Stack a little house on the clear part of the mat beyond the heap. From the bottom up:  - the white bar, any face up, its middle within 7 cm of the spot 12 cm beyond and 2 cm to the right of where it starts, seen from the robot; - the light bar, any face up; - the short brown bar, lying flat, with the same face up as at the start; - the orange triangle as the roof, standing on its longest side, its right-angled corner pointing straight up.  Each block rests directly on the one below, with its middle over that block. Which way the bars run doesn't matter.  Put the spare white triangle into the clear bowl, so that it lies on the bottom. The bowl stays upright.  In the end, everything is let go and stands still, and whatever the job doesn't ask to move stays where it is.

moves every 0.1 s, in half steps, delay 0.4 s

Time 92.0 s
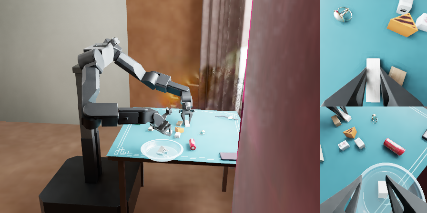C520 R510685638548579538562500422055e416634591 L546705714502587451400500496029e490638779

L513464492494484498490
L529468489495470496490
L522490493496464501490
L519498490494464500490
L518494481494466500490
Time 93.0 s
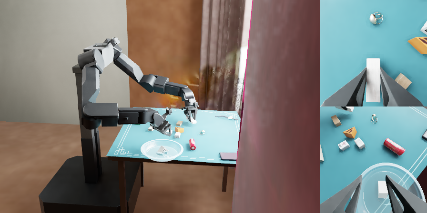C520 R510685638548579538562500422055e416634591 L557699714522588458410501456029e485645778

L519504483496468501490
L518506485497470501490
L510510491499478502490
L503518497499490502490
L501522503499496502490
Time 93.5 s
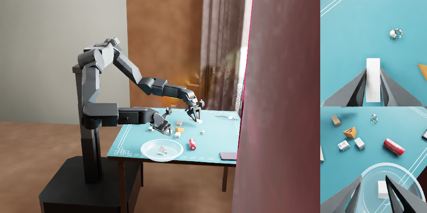C520 R510685638548579538562500422055e416634591 L565697711536586465429501430029e483648772

L500526506501494503490
L503520503
L504516495499496502490
L505512498
L503504499
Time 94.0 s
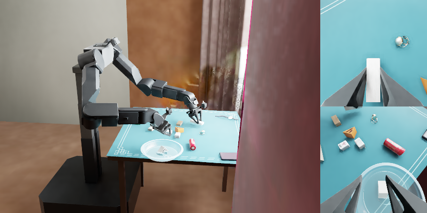C520 R510685638548579538562500422055e416634591 L566701710539587469437501422029e483649767

hold
Le504496508
Le504496508
L502500505
L507498511
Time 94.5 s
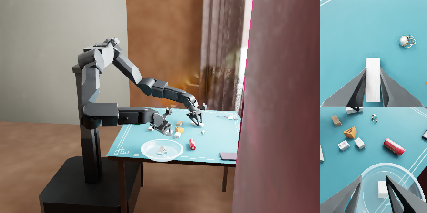C520 R510685638548579538562500422055e416634591 L566703709539587470438500421029e483648766

L507498511
L504500512
L504500512
L504500512
L504500512
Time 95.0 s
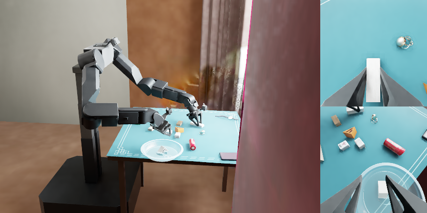C520 R510685638548579538562500422055e416634591 L566703707538587469438499421029e484647765

L505500510
L504500512
L504500508
L502500505
L502500505
L502500505
L501500504
L501500504
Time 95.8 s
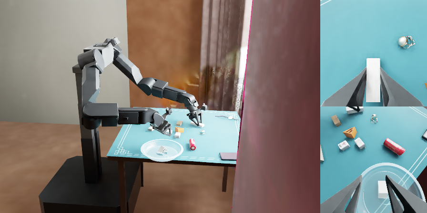C520 R510685638548579538562500422055e416634591 L566703708539587469439500421029e484647766

L502500505
L501500504
L502500505
L502500505
L501500504
L502504507
L500508511
L500512513
L500516513
L499516510
L497514508
L499508504500500500528
L499504504500500500528
L499502504502500501520
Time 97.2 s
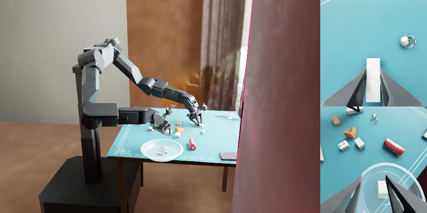C520 R510685638548579538562500422055e416634591 L567705709539587469439499421029e484647766

L499502504
R495500519500498500500 L499486502
R489500536501496498500 L499470502
R479502565503488497500 L503448503
R472508584504484499500 L504436508496500494500
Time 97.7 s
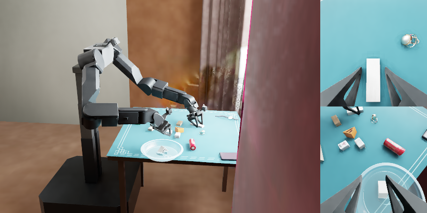C520 R510685638548579537562500421055e416635592 L566705709538587470439499421055e484647767

R475512570504486501500 L504448506496500494500e498502529
R476510566504486499500 L497460520e495506537
R474512567503486499500 L491462537
R468514584504484499500 L495446538
R475510563506488500500 L496466522495500496500
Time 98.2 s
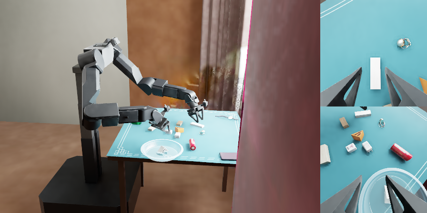C520 R507684650547578542568499426055e417637593 L568694710539586469440499420055e484647770

R478510556504490499500 L492478529
R476512560503488499500 L484484543
R466514583506484500500 L489480566
R473510563506488500500 L495486549
R475510557504490499500 L492490540
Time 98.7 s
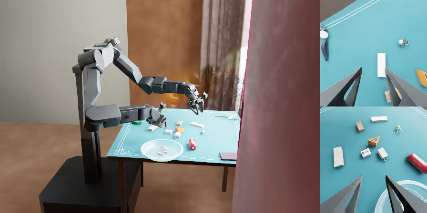C520 R504685662545577546574497433055e418642597 L567686718539587470438501421055e483648778

R476514560503488499500 L485496541
R468516584506482500500 L485496560
R476512561504488499500e503532529 L492500557
R476512555504490499500e498532529 L493502544
R474516561504488499500 L488504534
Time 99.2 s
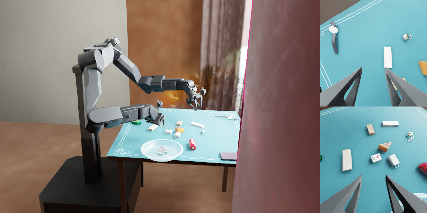C520 R499688678541574553581497442055e420647602 L565682731539587469438500422055e480649787

R472516577504486499500 L485508541
R478512556504490499500 L491510542
R478512549504492499500 L493508531
R481518542502492501500 L490506516
R475520551503490503500 L488510515
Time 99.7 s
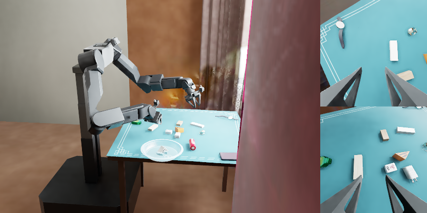C520 R495690692537572558587496450055e422653608 L565683743540587470439501421055e477650793

R480520544504492501500 L491510520
R486520527 L492508516
R489528513 L493504508
R490532509 L490506503
R491532507 L491506501
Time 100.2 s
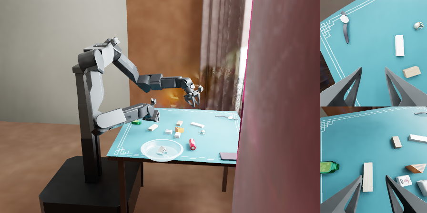C520 R492691702534570562590495456055e424657613 L564684748540587471439501421055e476650797

R492532506 L491506501
R492530506 L493504502
R492532506 L493504502
R492526506 L493504502
R490522505 L493504502
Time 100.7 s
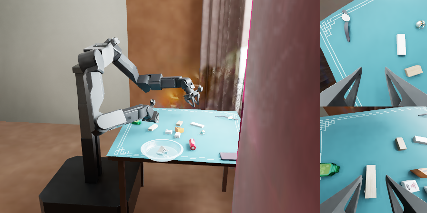C520 R491695703535570562590495456055e424659614 L564684748540587470439501421055e475650798

R490516503 L493504502
R492516504 L494502500
R492514504
R493514502
R493514502
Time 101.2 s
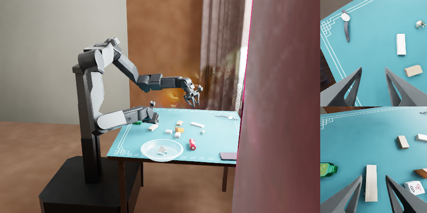C520 R491697704534570562590495456055e424659615 L564685749539587470439501421055e475650798

R493514502
R493514502
R493514502
R494512504
R497506503
hold
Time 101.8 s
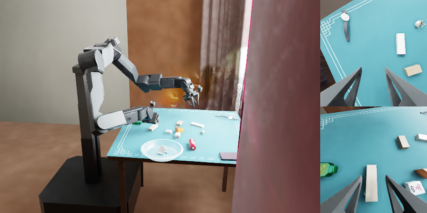C520 R491697704534570562590495456055e424659615 L563684748540587470439501421055e474650798

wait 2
R497508501508498496500
R496514501515498495500
R494528492507500498500
R500528487503502499500
R504520489
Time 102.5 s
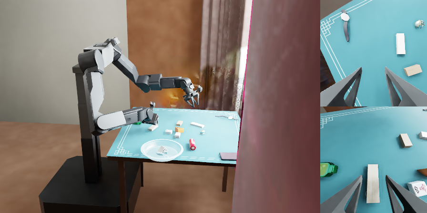C520 R490698706534568565590496457055e423660616 L563684748540587470439500421055e474650798

R501522490
R501516492
R498512493
R499506496497500501464
R499504496497500501464
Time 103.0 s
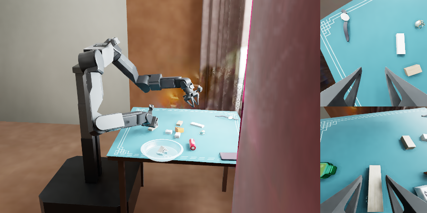C520 R490703705535563569590496457055e421661616 L563684748540587470439500421055e474650798

R499502497498500499478
R501502498500500500491
R499500497500500500491
R499502497500500500491
R501482496
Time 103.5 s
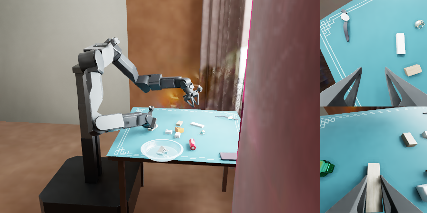C520 R490704705535564568590497457029e421661616 L563684748540587470439500421055e474650798

R503464497
R532450501499504497490
R559442506501506496490
R564448504503506492490
R572458507505508491490
R574478501503512497490
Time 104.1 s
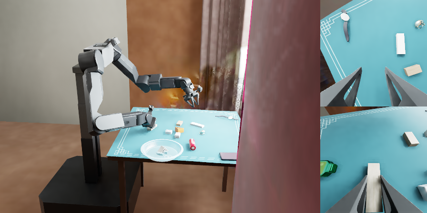C520 R488702705532566567590499457029e423661617 L563684748540587470439500421055e474650798

R589478500501514498490
R597470503501514496490
R595476502503514497490
R591484501503514499490
R561488496501510498490
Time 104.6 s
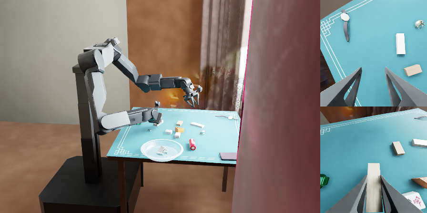C520 R503696708538565566588498452029e431661620 L563684748540587470439500421055e474650798

R563484497503510499490
R575486497503512499490
R595482502503514497490
R566480500501510496490
R561488496501510498490
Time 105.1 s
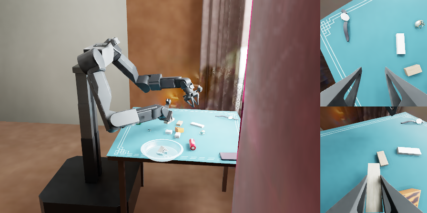C520 R518694710542564564584498446029e441660627 L563684748540587470439500421055e474650798

R574490495501512498490
R594488500501514498490
R568480501501508496490
R563490497501510498490
R572496494501512498490e538484535
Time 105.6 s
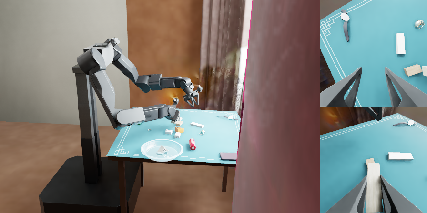C520 R533695711547564561579499439029e450658634 L563684748540587470439500421055e474650798

R587496499502514501490
R565482502504510499490
R554490496500508500490
R553498489501508498490
R557500491500508500490
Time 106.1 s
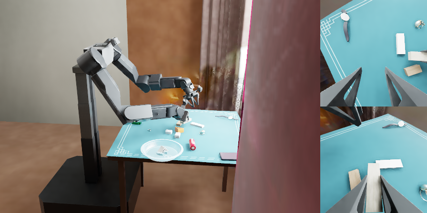C520 R550694714553562558574500433029e460654642 L563684748540587470439500421055e474650798

R547492500500506500490
R538494501
R527502497
R522506493
R517506495
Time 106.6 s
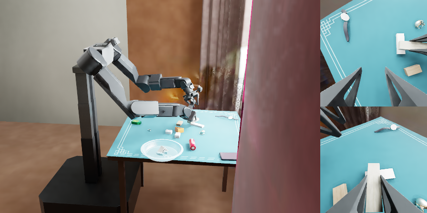C520 R560695714555562556571500430029e468649648 L563684748540587470439500421055e474650798

R515504499
R515502501
R515500499499502497490
R513496498
R509490499
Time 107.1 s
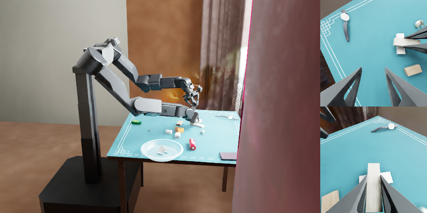C520 R562698714555562555570501429029e471647651 L563684748540587470439500421055e474650798

R511486500
R511484500
R511486500
R511486500
R511486500
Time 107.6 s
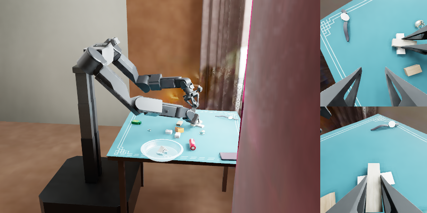C520 R563700714555562555570501429029e472646653 L563684748540587470439500421055e474650798

R511484500
R511484500
R508486501
R506490502
R506490502
R506490502
R506490502
R506490502
R506490502
R504494501
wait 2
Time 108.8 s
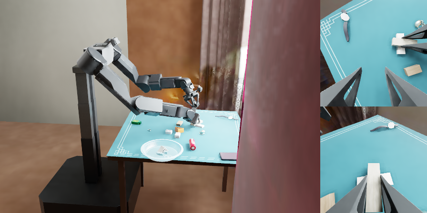C520 R564699714556562555570500429029e472646653 L563684748540587470439500421055e474650798

hold
R500502500
R502506501
R503508499
R501514498
R499514496
R498512495
R499508496500502500528
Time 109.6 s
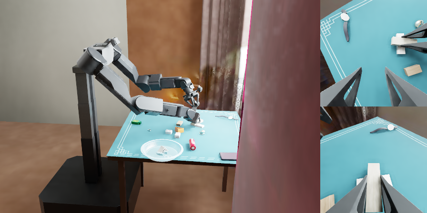C520 R565699715557561555570500429029e473645653 L563684748540587470439500421055e474650798

R499504497500500500528
R496506499499500502520
R497506497
R496488499
R496472499
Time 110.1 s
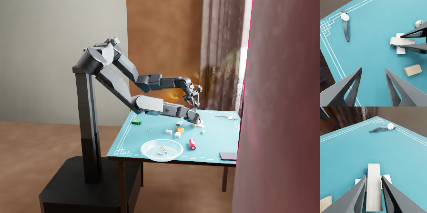C520 R565700714557561555570499428054e473645654 L563684748540587470439500421055e474650798

R480458510506490496500
R459464509508484494500
R437490503510478497500
R426502510510474497500
R449504505507482498500
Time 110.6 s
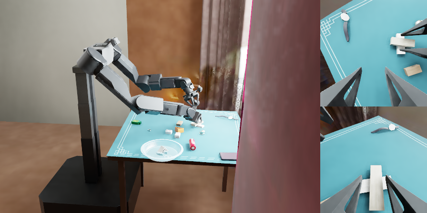C520 R564694718555561557573498431055e472646652 L563684748540587470439500421055e474650798

R447504511508480496500
R438508514508476496500
R445516506503480499500
R453522500502484501500
R459516502503486499500
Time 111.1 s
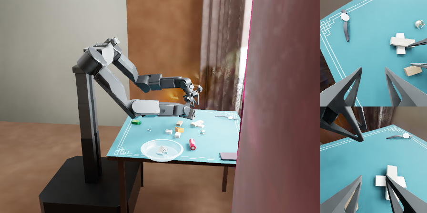C520 R549691723543554572586500449055e467649646 L563684748540587470439500421055e474650798

R460520500503486499500
R460522498502488501500
R473522492499494502500
R481522489
R487526489
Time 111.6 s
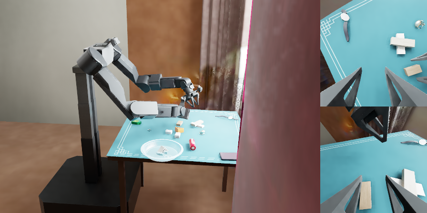C520 R540693727532550580593500462055e465650644 L563684748540587470439500421055e474650798

R487528489
R488532487499500502500
R488536487
R488538487496500505500
R487530489498500506500
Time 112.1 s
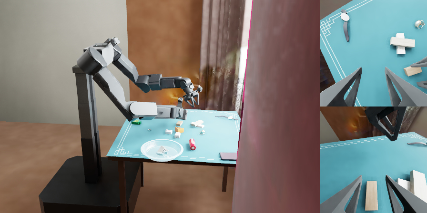C520 R537694728531549582594499465055e465651644 L563684748540587470439500421055e474650798

R491522488
R493518489
R493516489
R493514491
R493514491
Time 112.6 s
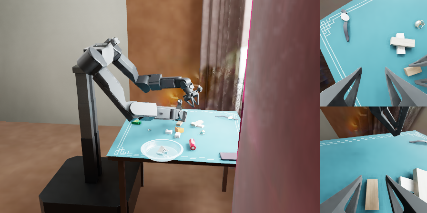C520 R537697727531549581594499466055e465651644 L563684748540587470439500421055e474650798

R493514491
R493514491
R493514491
R492514493
R494512494
R498506495
R500502494
R501502496
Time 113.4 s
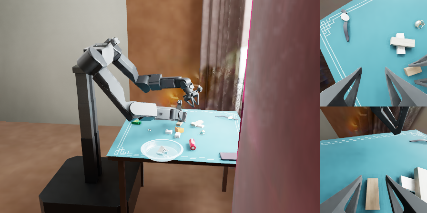C520 R536698727530550581594500465055e464651644 L563684748540587470439500421055e474650798

R501502496
R501502496
hold
hold
hold
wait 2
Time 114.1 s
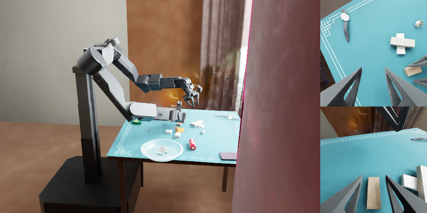C520 R536699726530550581594500465055e464652644 L563684748540587470439500421055e474650798

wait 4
R499504497
R497512497
R497520497
R497524497
R498522499
R496518505
R497512508
R499506508
R498502512500498500464
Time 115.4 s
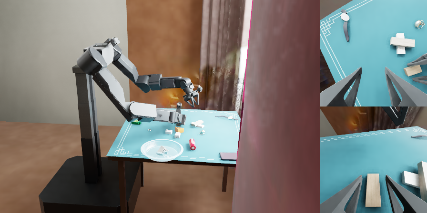C520 R536704724530550581594500465055e464651644 L563684748540587470439500421055e474650798

R500498513500498500464
R497498514500498500477
R497498514500498500492
R497498514500498500492
R499496515500498500492
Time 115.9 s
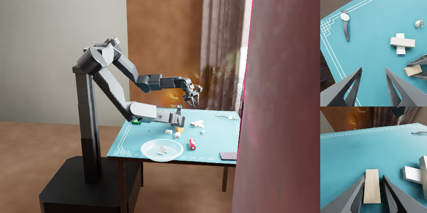C520 R535705724530550581593501465028e464651644 L563684748540587470439500421055e474650798

R499478515
R501460515
R520438509503510497490
R540418502506524494490
R554430492506530494490
R558448491506528494490
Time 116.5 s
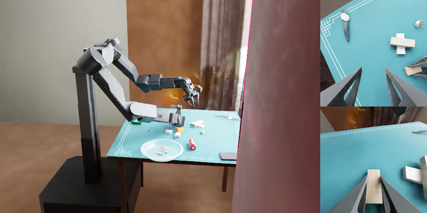C520 R535704724529553580594501465028e464652644 L563684748540587470439500421055e474650798

R548462496505522498490
R552468502505522498490
R564468504506526496490
R558472504505522498490
R556480499505520498490
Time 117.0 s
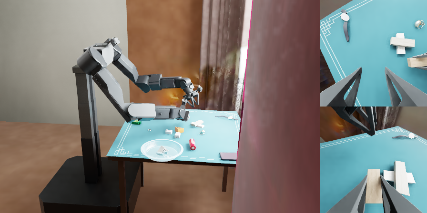C520 R547694719547553570583499444028e463653644 L563684748540587470439500421055e474650798

R553488496503520499490
R545494499502518501490
R537488505503512499490
R530488506503510499490
R521492506503506497490
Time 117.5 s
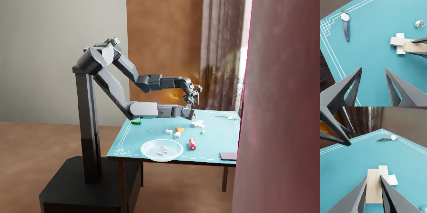C520 R560693716562552559569499428028e466652648 L563684748540587470439500421055e474650798

R514496509
R512502508
R513502511502502501490
R512500515
R510498519
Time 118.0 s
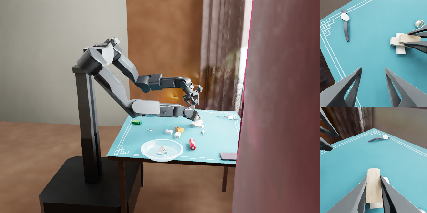C520 R565694714566551555565499424028e468650651 L563684748540587470439500421055e474650798

R507494515
R505490515
R505488517
R505488517
R505486517
